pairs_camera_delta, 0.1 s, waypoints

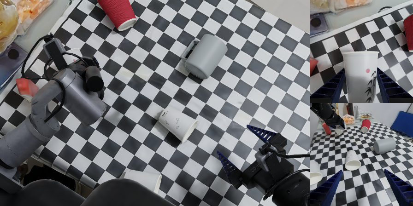R 193 91 940, -59 -58 56, 76 -63 16, 96. L -224 -101 1092, -22 -35 91, 86 -51 1, 65. Camera 1100, 0 -23 -97

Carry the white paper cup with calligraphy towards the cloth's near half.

R: position x=+1 y=+0 z=+0 grip=-1 | L: position x=+55 y=+39 z=-6 rotation rx=+0.1 ry=+4.0 rz=+15.9 grip=-4
